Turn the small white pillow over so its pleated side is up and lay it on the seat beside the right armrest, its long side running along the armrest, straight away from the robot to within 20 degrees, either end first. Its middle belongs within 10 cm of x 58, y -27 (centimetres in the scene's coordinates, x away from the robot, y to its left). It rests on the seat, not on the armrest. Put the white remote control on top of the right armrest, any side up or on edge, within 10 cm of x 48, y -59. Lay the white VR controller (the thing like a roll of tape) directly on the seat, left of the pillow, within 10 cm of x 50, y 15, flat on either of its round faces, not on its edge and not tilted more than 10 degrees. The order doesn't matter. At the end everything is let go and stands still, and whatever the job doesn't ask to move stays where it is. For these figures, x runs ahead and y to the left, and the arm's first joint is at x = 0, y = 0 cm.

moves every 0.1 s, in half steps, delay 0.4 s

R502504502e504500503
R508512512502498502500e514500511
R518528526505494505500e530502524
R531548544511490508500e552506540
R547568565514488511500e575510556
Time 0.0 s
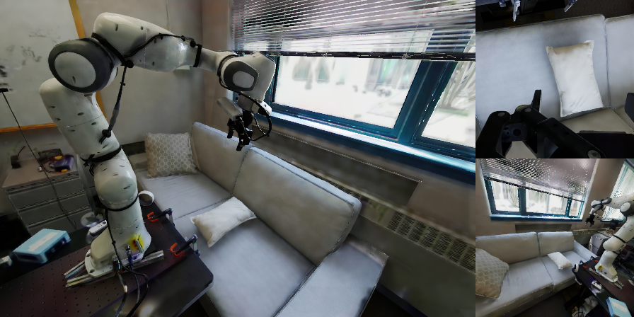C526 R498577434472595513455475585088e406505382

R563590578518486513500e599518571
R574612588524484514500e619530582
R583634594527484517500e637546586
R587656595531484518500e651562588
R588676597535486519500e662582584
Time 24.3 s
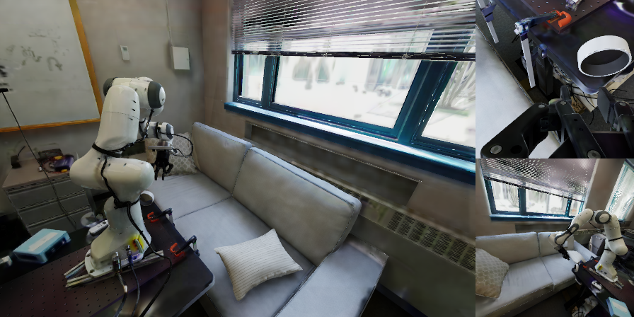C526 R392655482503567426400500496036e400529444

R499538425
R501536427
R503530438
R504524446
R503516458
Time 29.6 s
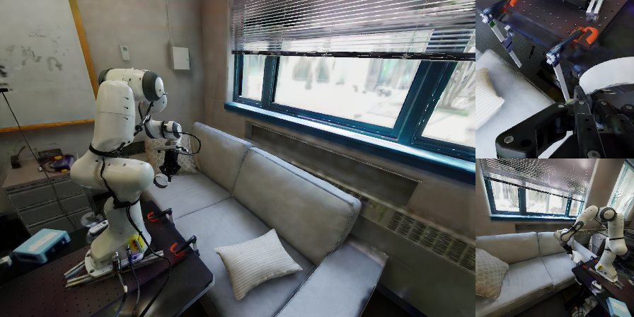C526 R411650472505568427404524517007e404521434

R570568527513536451493
R568570526513536451493
R564572526513536451493
R561574525513536451493
R557574524513536450493
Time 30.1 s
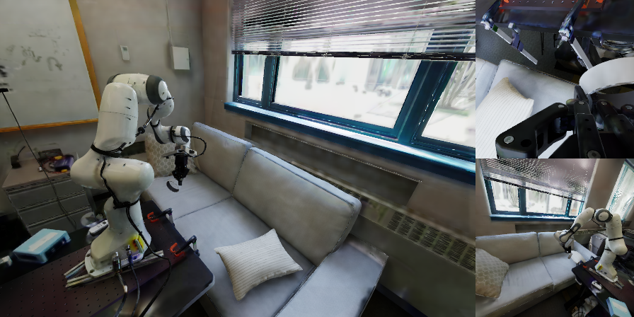C526 R425658475506571430421547540007e406525439

R555576522515534450493
R553576522515534450493
R553578522515534450493
R551578519515534450493
R551580519515534450493
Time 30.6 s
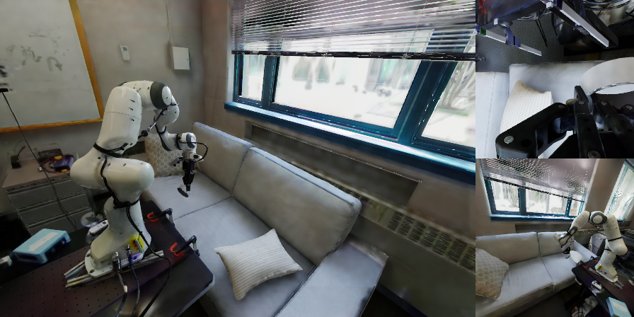C526 R435670478509573432448562559007e407532446

R549582519515532450493
R547582519517532450493
R544584518517532450493
R542584518519532451493
R542586518521534453493
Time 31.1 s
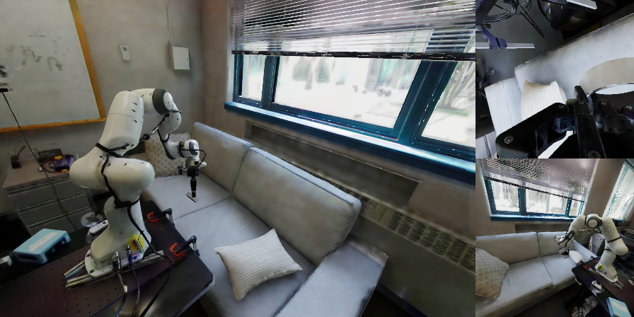C526 R442681480513574434478567571007e406539452

R540588517521534453493
R538592517523534453493
R534596516523534453493
R532600516525534454493
R531604518525534454493
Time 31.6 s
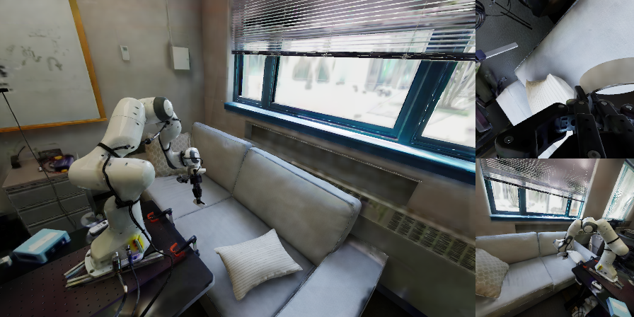C526 R450696482523575438515561578007e403551459

R531606518526534456493
R531606518526532456493
R532608516528530458493
R532608516528528458493
R530608515527526460493
